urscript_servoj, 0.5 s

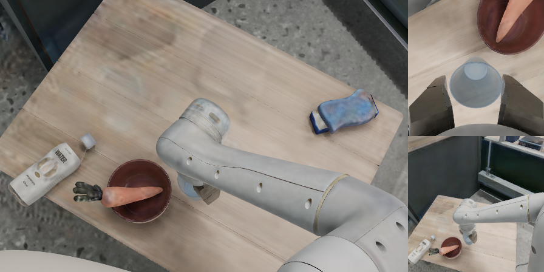R joints -1 34 54 103 -30 62 -75, 459 9 134, 0 0 -100, 66 75 0, 71. Camera 150 -72 1332, 32 7 -94, 21 -98 0
servoj([-0.0195, 0.5884, 0.9369, 1.7914, -0.5303, 1.0900, -1.3086])
rq_move(114)

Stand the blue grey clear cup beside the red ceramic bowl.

servoj([-0.0942, 0.6613, 0.9258, 1.9280, -0.6577, 0.9471, -1.2501])
rq_move(194)
